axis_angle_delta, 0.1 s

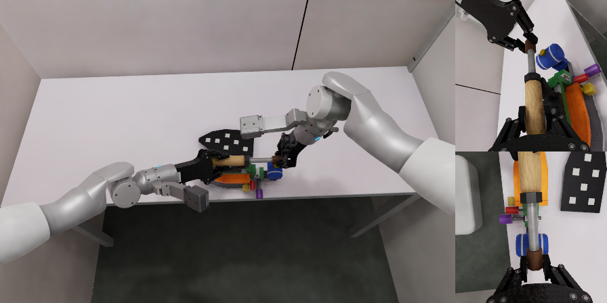R 506 -133 147, 4 25 -97, 100 3 5, 21. L 500 8 145, 40 -86 -32, -63 -1 -77, 25. Camera 147 -7 867, 47 1 -88, 0 -100 -1

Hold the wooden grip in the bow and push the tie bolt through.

right position: 0.0 1.8 0.0; rotation: 0.74 -0.32 0.59 0.1; gripper: 0.0
left position: 0.0 0.0 0.0; rotation: 0.26 0.61 -0.74 0.1; gripper: 0.0
